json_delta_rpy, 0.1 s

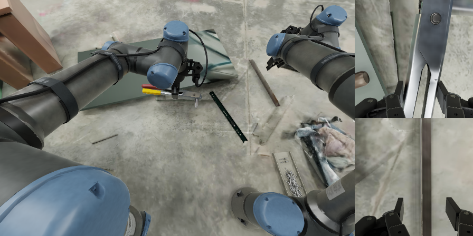R 654 -506 127, 19 4 -98, 24 -97 0, 56. L 481 10 148, -1 0 -100, -100 7 1, 44. Camera 75 8 754, 41 -1 -91, -1 -100 0

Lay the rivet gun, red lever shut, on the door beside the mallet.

{"left": {"position": {"x": 20.5, "y": -4.5, "z": -0.4}, "rotation": {"roll": 0.0, "pitch": 0.1, "yaw": 8.0}, "grip": 0.04}}
